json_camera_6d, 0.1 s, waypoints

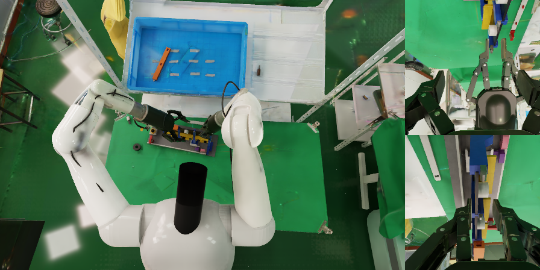R -2 -14 1198, -35 23 91, -19 93 -31, 27. L -75 -16 1113, 69 31 66, 16 -95 28, 88. Camera 1347, 1 -30 -95
{"right": {"position": [-0.002, -0.014, 1.198], "rotation": [0.916, 0.280, 0.288, -0.189, 0.933, -0.306], "gripper": 0.027}, "left": {"position": [-0.075, -0.016, 1.113], "rotation": [-0.709, 0.092, 0.699, 0.155, -0.947, 0.282], "gripper": 0.088}}

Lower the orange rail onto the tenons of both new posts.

{"right": {"position": [-0.002, -0.015, 1.195], "rotation": [0.920, 0.273, 0.282, -0.186, 0.936, -0.299], "gripper": 0.027}, "left": {"position": [-0.074, -0.016, 1.114], "rotation": [-0.709, 0.094, 0.699, 0.153, -0.947, 0.282], "gripper": 0.090}}
